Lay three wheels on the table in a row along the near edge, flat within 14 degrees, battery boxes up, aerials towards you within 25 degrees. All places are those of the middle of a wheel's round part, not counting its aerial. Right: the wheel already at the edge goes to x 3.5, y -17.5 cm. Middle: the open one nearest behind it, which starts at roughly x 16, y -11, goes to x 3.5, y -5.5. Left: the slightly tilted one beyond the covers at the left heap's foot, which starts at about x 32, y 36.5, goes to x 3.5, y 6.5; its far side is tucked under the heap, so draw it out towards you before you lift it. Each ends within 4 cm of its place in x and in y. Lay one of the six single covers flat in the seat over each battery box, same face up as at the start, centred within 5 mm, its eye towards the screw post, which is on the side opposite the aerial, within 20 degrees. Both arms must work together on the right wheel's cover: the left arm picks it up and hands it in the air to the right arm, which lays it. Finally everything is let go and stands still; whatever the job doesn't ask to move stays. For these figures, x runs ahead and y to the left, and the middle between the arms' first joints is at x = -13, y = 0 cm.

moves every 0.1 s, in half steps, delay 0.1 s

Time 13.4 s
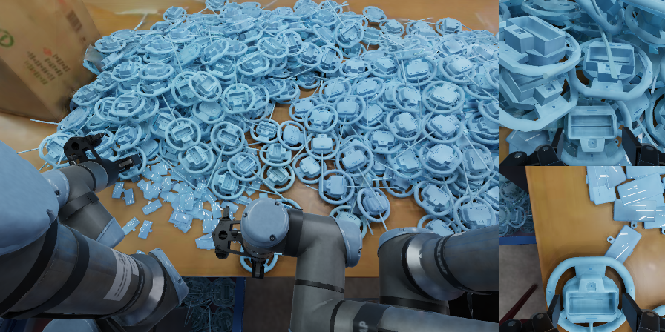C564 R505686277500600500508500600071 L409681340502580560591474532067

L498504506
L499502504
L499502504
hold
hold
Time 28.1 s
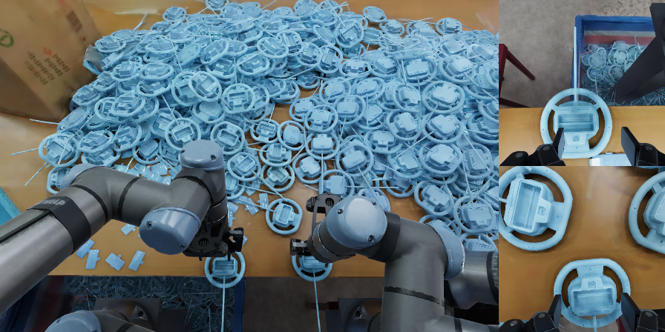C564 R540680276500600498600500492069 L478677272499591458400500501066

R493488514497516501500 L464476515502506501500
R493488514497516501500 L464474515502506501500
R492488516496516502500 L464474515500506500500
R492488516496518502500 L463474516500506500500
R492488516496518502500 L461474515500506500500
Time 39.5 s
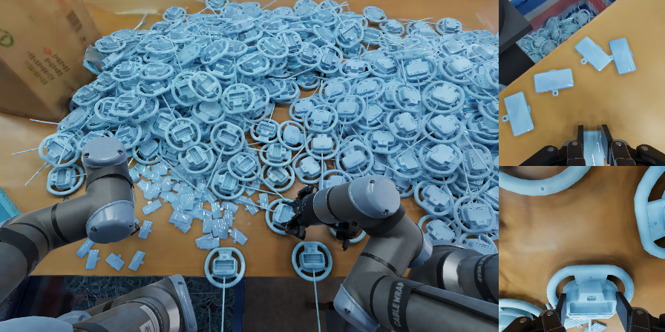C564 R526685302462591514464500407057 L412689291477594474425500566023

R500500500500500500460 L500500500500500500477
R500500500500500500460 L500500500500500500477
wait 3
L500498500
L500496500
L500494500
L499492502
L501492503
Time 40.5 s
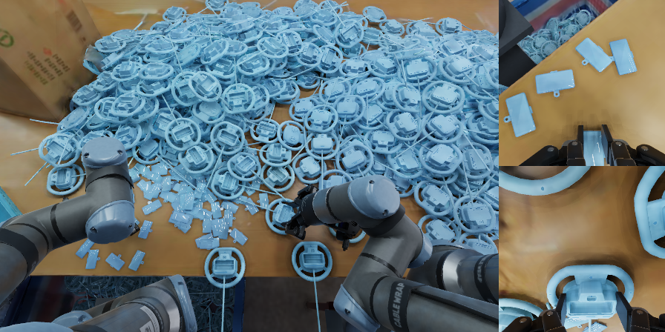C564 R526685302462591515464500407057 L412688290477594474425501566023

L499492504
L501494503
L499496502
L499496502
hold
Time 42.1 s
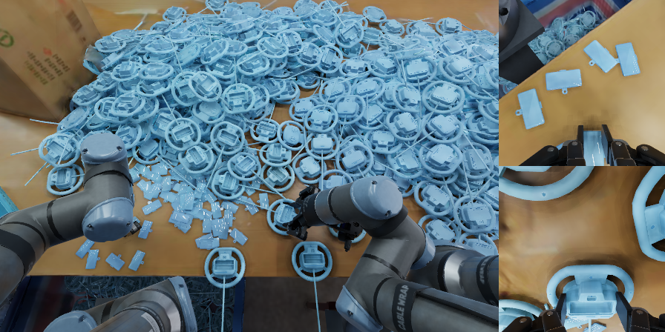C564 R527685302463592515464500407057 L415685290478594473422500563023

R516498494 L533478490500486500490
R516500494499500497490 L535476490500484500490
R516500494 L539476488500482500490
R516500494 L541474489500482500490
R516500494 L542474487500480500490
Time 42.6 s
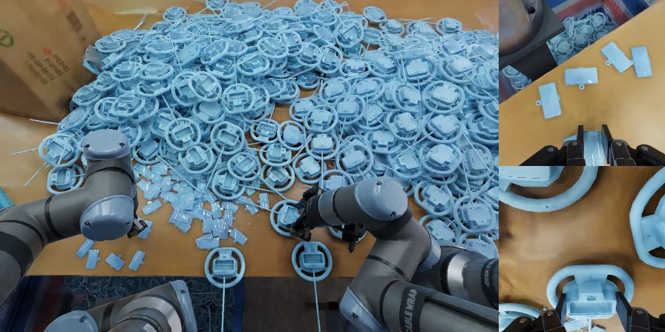C564 R529684301463592514464500407057 L419682288480594471417500556023

R515500495498500496490 L542474487500480500490
R512500496 L534478489500484500490
R513500494 L534478489500484500490
R512500496 L534478489501484498490
R513500494 L537476488501484498490
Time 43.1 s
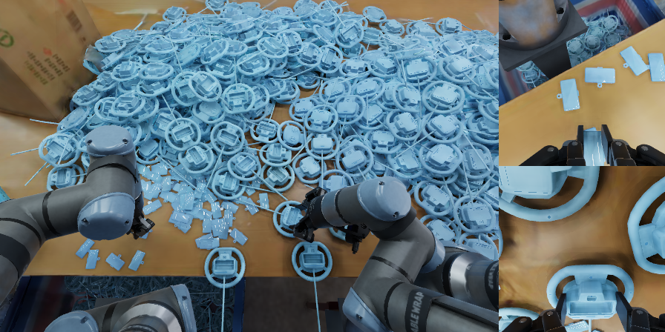C564 R531684300465593514464500407057 L425678287483594469412500548023

R516500494 L539476488500482500490
R517500492 L541474489500482500490
R517500492499500497490 L541474489500482500490
R513500494 L533478490500486500490
R519498493498500496490 L534478489500484500490
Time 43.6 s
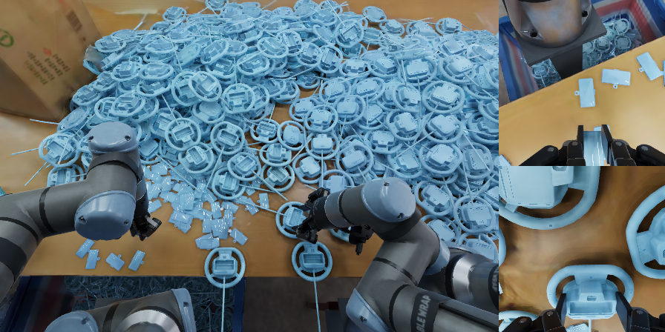C564 R533684299465593514464500407057 L430674285486594468408500540023

R524494492497500493490 L534480489500484500490
R525494490497500493490 L534480489500484500490
R531488489498500492490 L534482489500484500490
R534482489497500491490 L533486490500486500490
R538478487497500491490 L533488490500486500490
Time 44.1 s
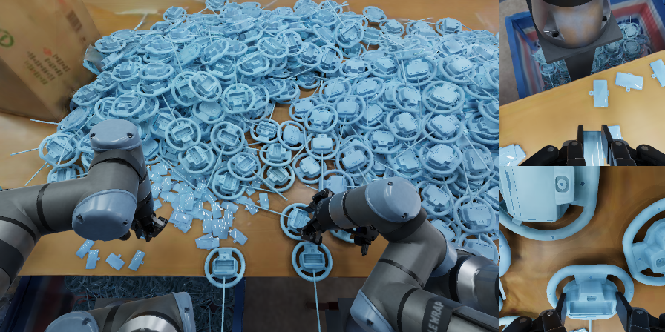C564 R536683298468594513464500407057 L435671283489594467405500532023

R539474485495500489490 L530488491500486500490
R539472485496500488490 L530490491500486500490
R539472485496500488490 L530490491500488500490
R532478488497500491490 L524492492500490500490
R526476486498494496490 L530492491500482500490
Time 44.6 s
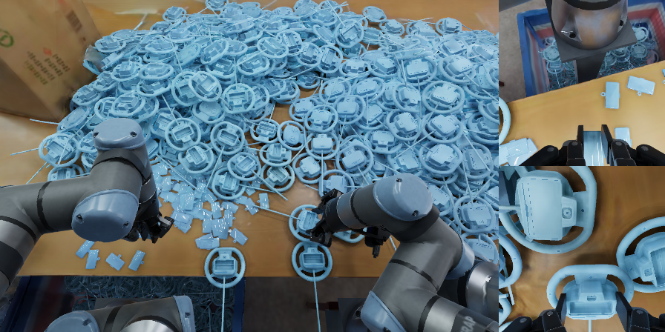C564 R542679296473596511464500407057 L440669282491594466403500526023

R523474484501488503490 L535494490500472500490
R516478487502488504490 L529496493500474500490
R505476484504478512490 L533496490500464500490
R494474484506468520490 L535498490500456500490
R484476480506456528490 L542500487500446500490
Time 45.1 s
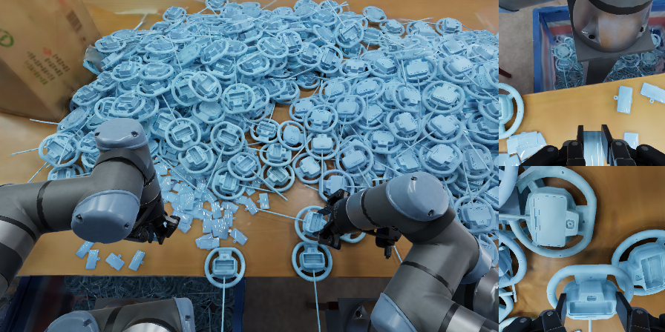C564 R544676294472595509470500405057 L444668281495594466401500513023

R475476479505448532490 L545502486500438500490
R473482480502442526490 L548506486500434500490
R471488478502438518490 L549510484500434500490
R477492485501452510490 L538508487500448500490
R476496486501450506490 L538510487500450500490
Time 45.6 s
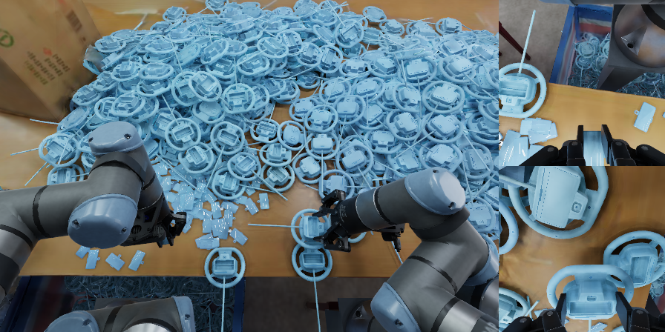C564 R541673291458591501496500400057 L450669279506594466402500482023

R477500485501448503490 L538510487500450500490
R473504482500444500490 L542512487500444500490
R472506481500440500490 L545514486500440500490
R478506486500452500490 L535512490500452500490
R477506485500448500490 L535512490500450500490
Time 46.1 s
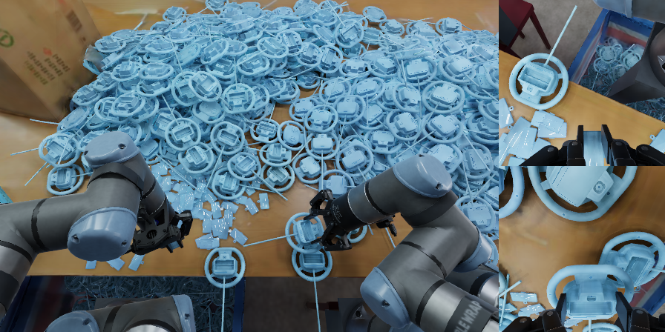C564 R537673288458590490524500403057 L456670277515594469410500456023

R475506483500446500490 L537512488500450500490
R473508482500442500490 L541514489500444500490
R471508483500438500490 L545514486500440500490
R477506485498450499490 L535512490499452497490
R477506485498448499490 L535512490499450497490
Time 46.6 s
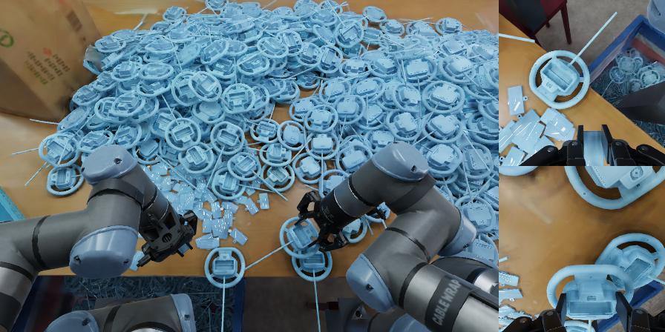C564 R533674286462590479550501414057 L462672276522594475426500433023

R475506483498446499490 L535512490499450497490
R473508482500442500490 L541514489500444500490
R472508481499438502490 L544514488500440500490
R477506485499450502490 L535512490500452500490
R477508485500448500490 L537512488500452500490
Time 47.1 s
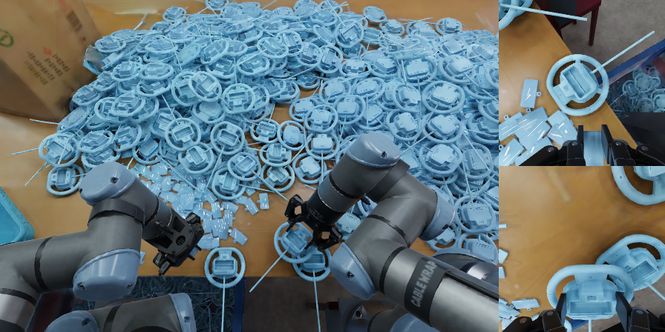C564 R529675284470590469573500432057 L467673274529594482447500415023

R477508485498446499490 L537512488500450500490
R473508482498444499490 L539514488500448500490
R472510481498440499490 L539514488500448500490
R468512479500446500490 L538512489498450499490
R465512477500452500490 L535512490498452499490
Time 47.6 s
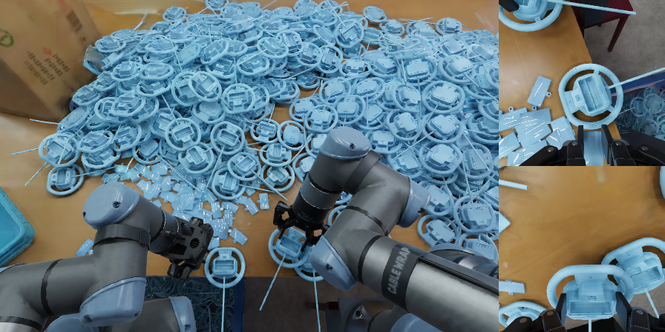C564 R525676281480590461589500455057 L473675273532594490471500404023

R463514476500458500490 L533510490498454499490
R463514476500462500490 L530510491500462500490
R465514477500464500490 L528510490500468500490
R468514476500468500490 L525510490500476500490
R471512478500470500490 L523508491500480500490
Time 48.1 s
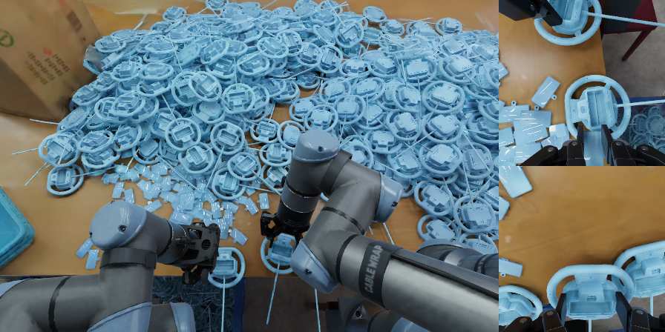C564 R520678278489590458597500476057 L477677272534594498493500400023

R474512481498474499490 L520508492500484500490
R476510482498476499490 L519506493500488500490
R479510484498478499490 L516506494500492500490
R481510485500480500490 L516506494
R482508488500482500490 L514506493
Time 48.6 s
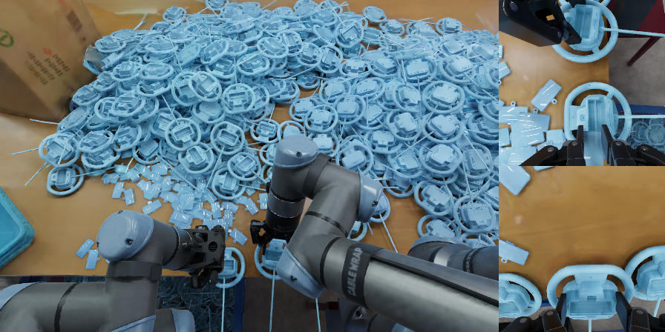C564 R516679275495590456599500489057 L480677271533594501501500400023

R483508489500484500490 L513506494
R485508490500484500490 L513506494
R487506491500488500490 L511506495
R491508492501490498490 L511506495
R494508494501492498490 L509506494
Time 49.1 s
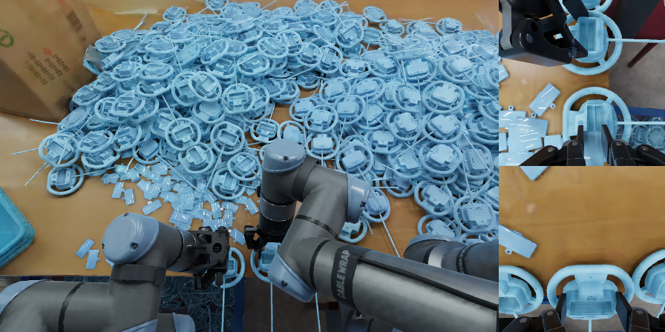C564 R513681274498590456600501498057 L482678270534594501502500400023

R496510495 L509506494
R495510497 L509504494
R495510497 L508504496
R497510498 L508504496
R498510499 L508504496
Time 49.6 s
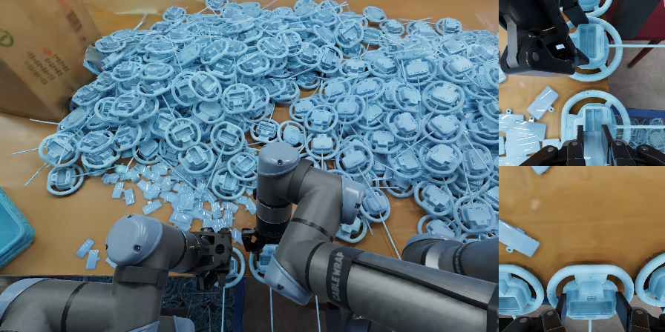C564 R512682273500590457600500501057 L483678270534594501502500400023

R501510498 L508504496
R501510498 L508506496
R501510498 L508506496
R501510498 L506504494
R501510498 L505504496
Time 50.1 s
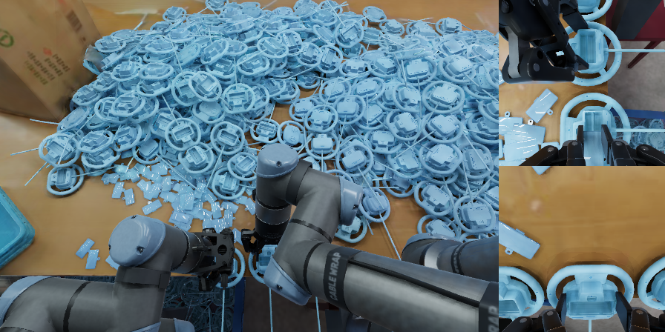C564 R512683273500590457600500501057 L484679270534594501502500400023

R503510499 L502502497
R503510499 L502502497
R503510499 L501502498
R503508499 L501502498
R501506498
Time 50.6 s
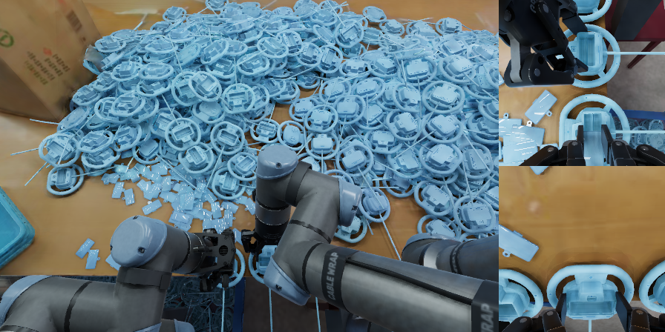C564 R512684273500590457600500501057 L485679270534594501502500400023

R500504500
hold
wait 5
L503502499
L507504500
L510506499
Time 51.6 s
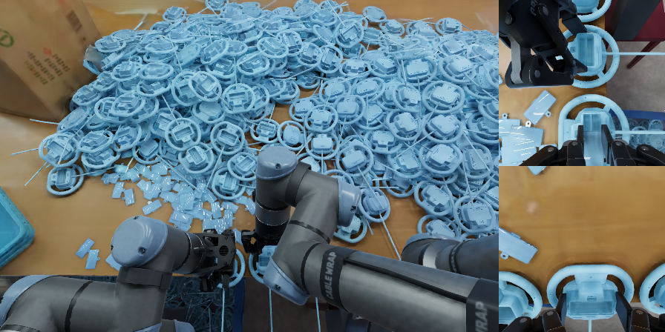C564 R512685273500590457600500501057 L485679269534594501502500400023

L513506499
L513506499
L513506499499500497490
L511506498
L511506498
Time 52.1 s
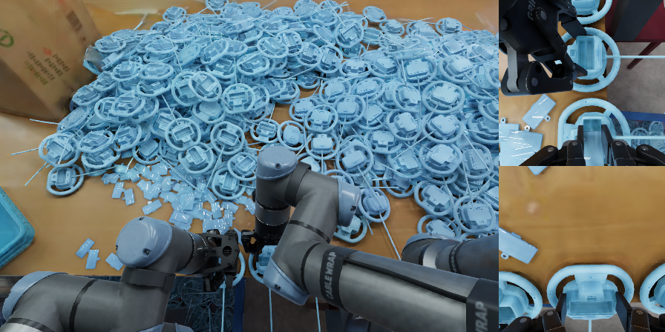C564 R512685273500590457600500501057 L487680269534594501502500400023

L511504498
L508504498
L508504498
L508504498
L508504498
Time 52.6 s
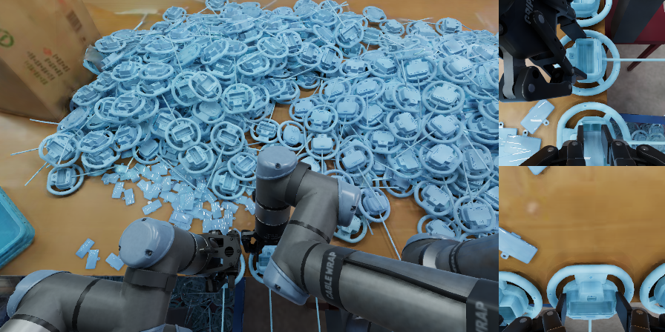C564 R512685273500590457600500501057 L488681269535594500502500400023

L508504498
L508504498
L508504498
L506504499
L504506501
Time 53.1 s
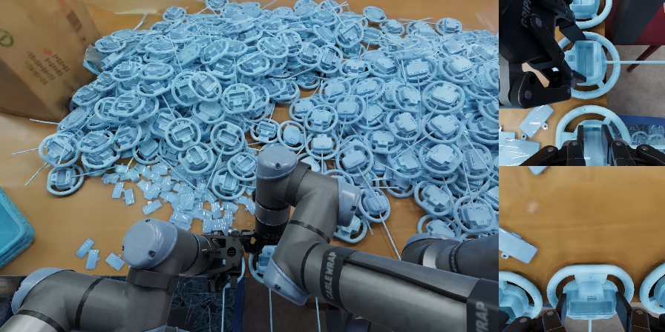C564 R512685273500590457600500501057 L489681269535594500502500400023

L503506499
L503504499
hold
hold
hold
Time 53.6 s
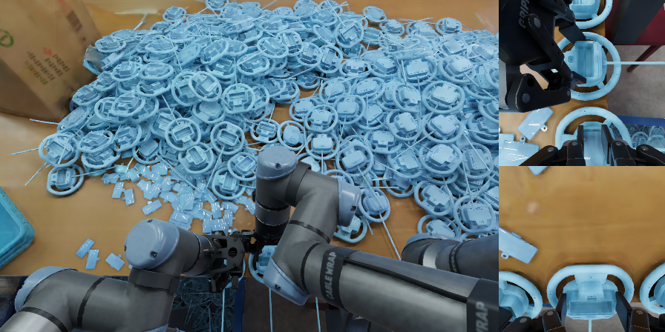C564 R512685273500590457600500501057 L490682269535594500502500400023

hold
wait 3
R500500500500498500514 L498500499500502500514
R500500500500498500510 L498500499500500500514
R500500500500498500510 L498500499500502500514
R502500501500500500510 L499500502500500500514
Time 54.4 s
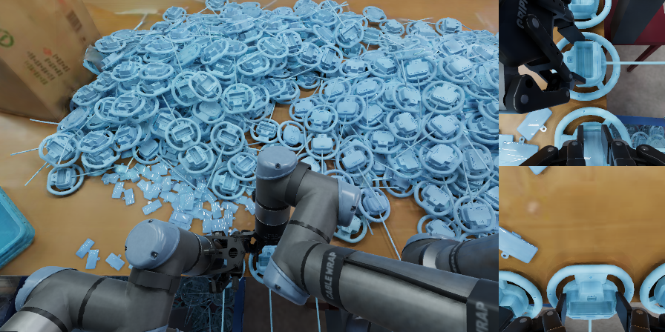C564 R512685273501590457600500501058 L490682269535594500501500400026

R502482501500504500509 L483484503501508498508
R502462504500508500500 L468466505501518496500
R503462507503512499500 L460460507501522496500
R503466509504518501500 L456458509501524496500
R503476509504520501500 L457462507501524496500
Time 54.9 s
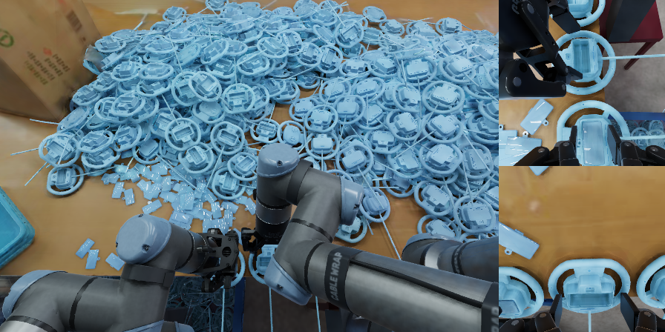C564 R512682273500590457600500499067 L486679269535593498495500400037

R503484509506522499500 L460466507501522496500
R503490509506522499500 L460468507499522494500
R503492509507522500500 L460470507500522493500
R504494508504516501500 L470476506501516496500
R504494508504516501500 L470476506501516496500
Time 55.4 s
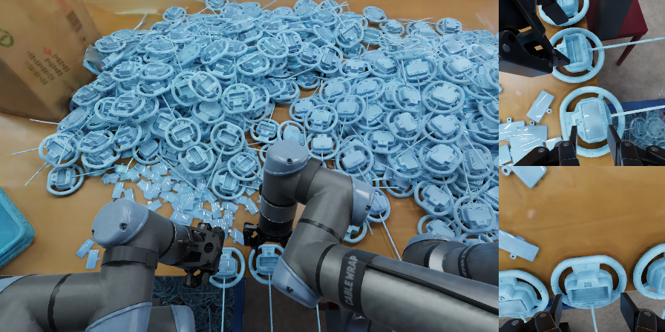C564 R513679274496591460599500489067 L480674270537593493483500401037

R504494508504518501500 L470476506501516496500
R503494509506520499500 L465474506501518496500
R503494509506520499500 L461474508499520494500
R503494509506522499500 L460472507499520494500
R503494509506522499500 L460472507499522494500
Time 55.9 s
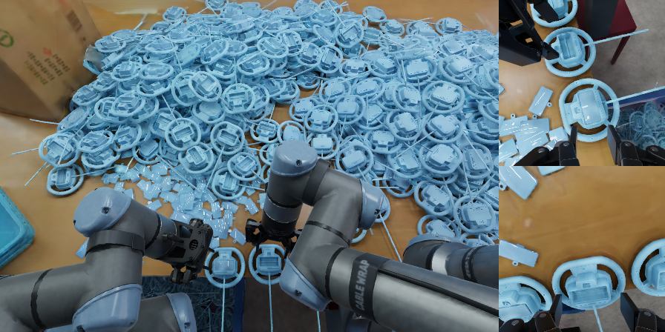C564 R513678276492592463598500480067 L475671271539592490474500403037

R503494509506518499500 L467476507499518497500
R503494509506518499500 L467478507499518497500
R503494509506520499500 L465476506499518497500
R505494511506522499500 L462476506498518496500
R505494511506522499500 L461474505498520496500
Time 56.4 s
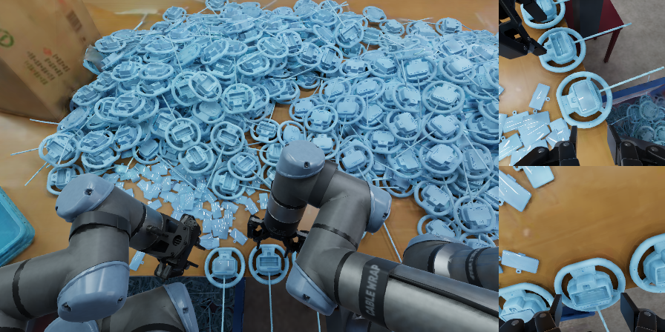C564 R514677277489594466595500470067 L470667272539591485465500406037

R505492511507524497500 L460472507498520496500
R505494511506520499500 L465476506498518496500
R506490516508532496500 L468478505498516496500
R507486519511542495500 L471480505499514497500
R508484524513552492500 L478486505499510497500
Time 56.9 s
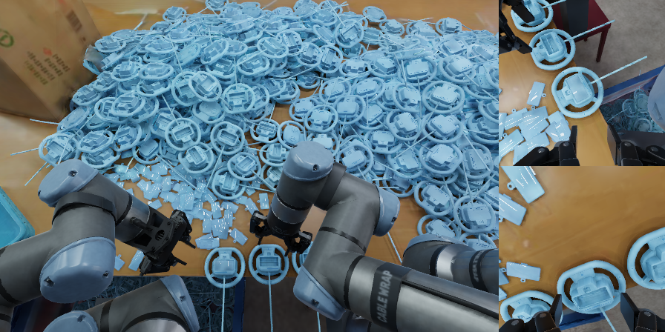C564 R514676279487595471591500459067 L464664272540590481456500410037

R510482525513558492500 L485490505498508499500
R510480528514562490500 L491494503
R512480529514564490500 L496496502
R512480529513564487500
R512480529513564487500
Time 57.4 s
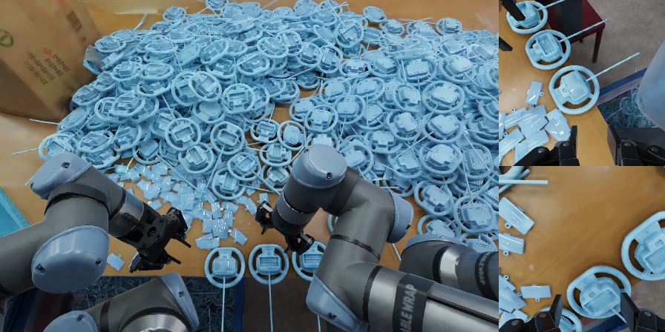C564 R516674283485597482575500434067 L462662273540589478452500412037

R509484523509550489500
R510486521509548489500
R508486520507544490500
R508486517506540492500
R508486517506540492500
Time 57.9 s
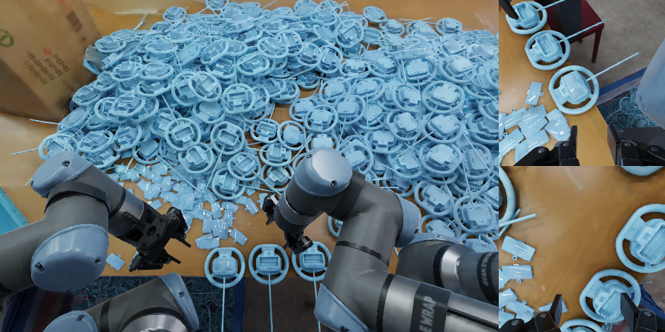C564 R517671286487599491554500416067 L462662273539589478452500412037

R508486517506540492500
R508486517506538492500
R506488516503532492500
R506490513503530492500
R504490512503528492500
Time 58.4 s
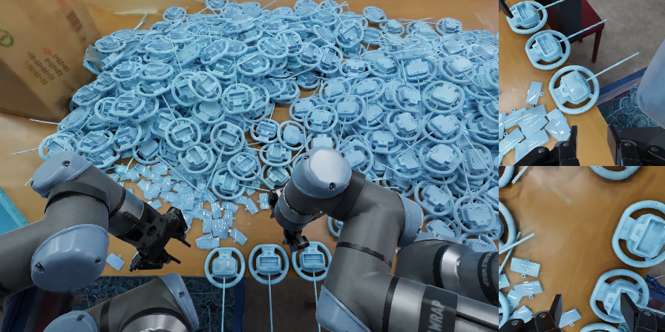C564 R519669289490599496537500407067 L462662273539589478452500412037

R504490512503526492500
R505492511503526492500
R505492511502524494500
R504494508501520496500
R503494507501518496500
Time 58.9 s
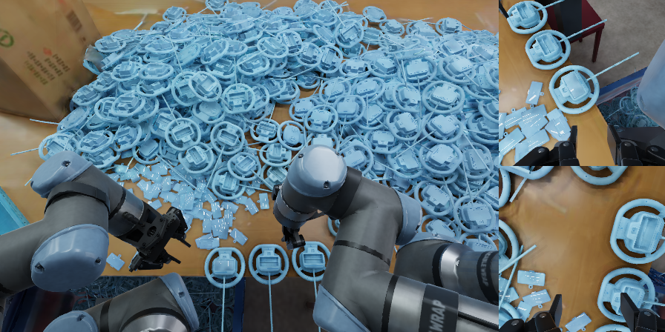C564 R519668291494600498524500403067 L462662273539589478452500412037

R503494507501516496500
R503496507501516496500
R503496507501516496500
R503496507501514496500
R503496507501514496500
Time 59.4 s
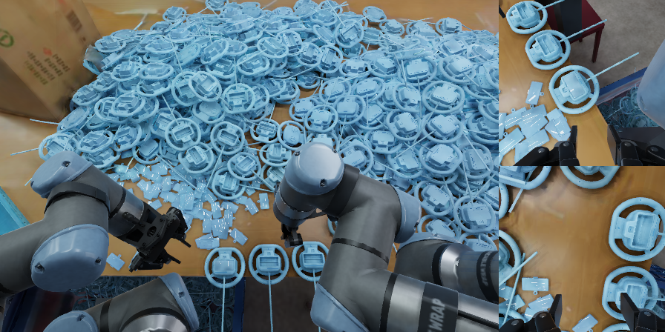C564 R520667292496600499515500401067 L462662273539589478452500412037

R503496507501514496500
R503496507501516496500
R503496507501514496500
R503496507501514496500
R503496507501514496500
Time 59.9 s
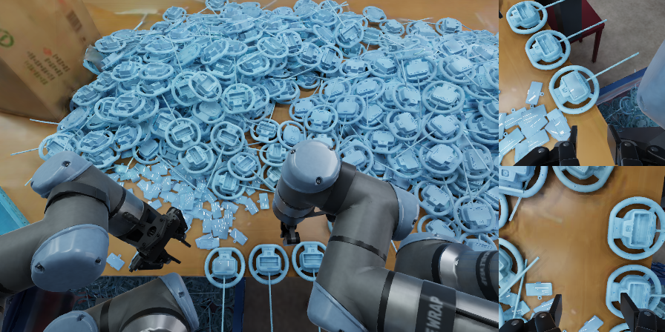C564 R520666292498600500508500400067 L462662273539589478452500412037

R503496507501514496500
R502496504501512498500
R502498504501508498500
hold
hold
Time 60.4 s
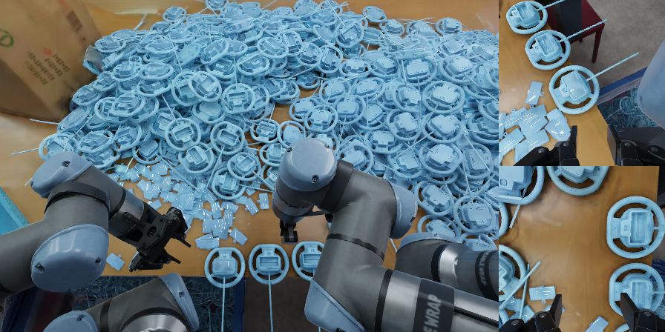C564 R520666293500600500502500400067 L462662273539589478452500412037

hold
hold
L496502499500504500500
L485508497499514502500
L470516495498532503500
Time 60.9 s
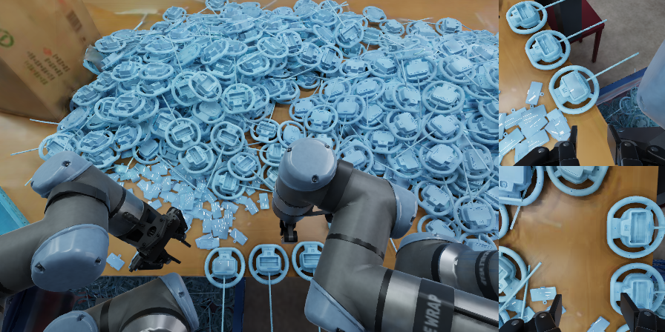C564 R521666293500600500501500400067 L462662273539589478452500412037

L451524494494552506500
L432534494489574505500
L415544494485594505500
L400554499480608501500
L390564504475620498500
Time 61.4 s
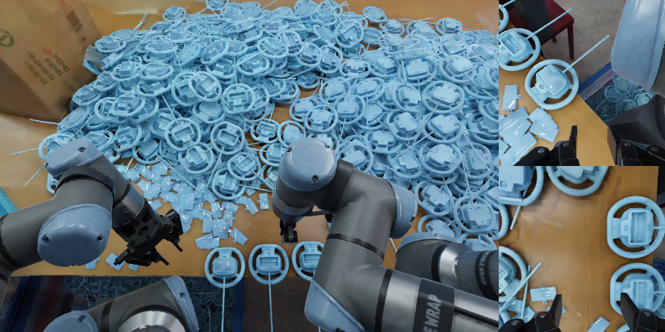C564 R521666293500600500501500400067 L454666272529589464429495430037

L384570512470626495500
L384574519466628490500
L390576525463624487500
L399574529462616485500
L414570529464602486500
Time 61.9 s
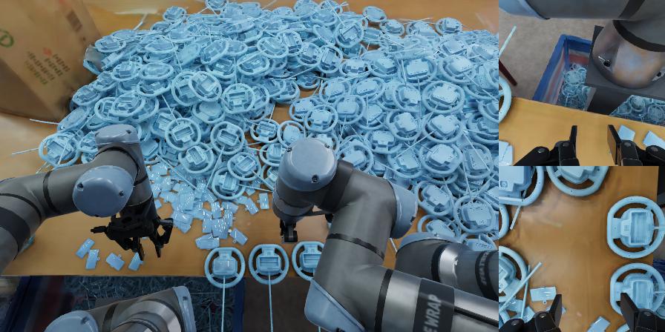C564 R521666293500600500501500400067 L437677273500581441401492488037

L429560527467584488500
L450546522475562491500
L467530514483540493500
L482516510491524496500
L489508505494512498500
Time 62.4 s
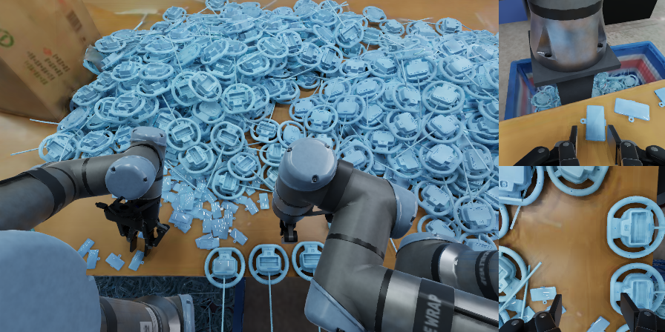C564 R521666293500600500501500400067 L428685276479572433404499529037

L495504504498506499500
L498502503
hold
hold
hold
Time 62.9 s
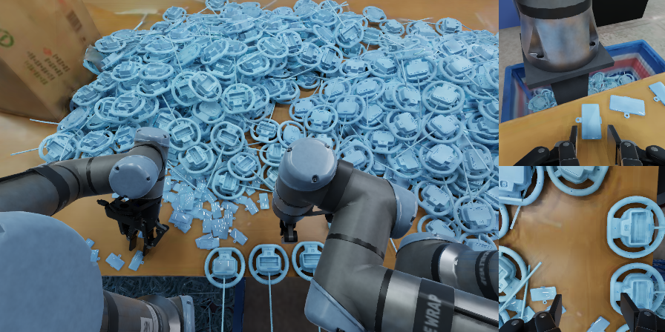C564 R521666293500600500501500400067 L427686277477571433406500533037

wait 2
L499500497500500500492
L499502494500500500492
L498504492500500500492
L497506491
L497506491
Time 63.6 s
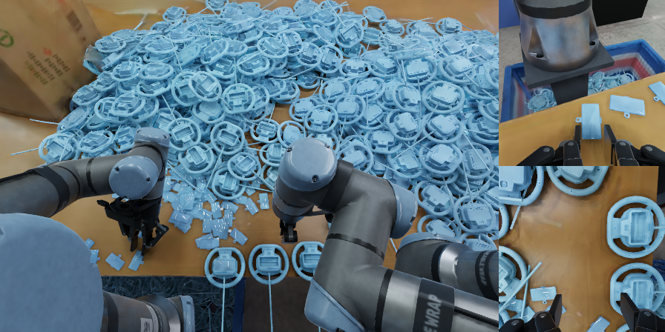C564 R521666293500600500501500400067 L427686277476571433406500533029

L497506491
L497504491
L497504491
L496504492
L496504492
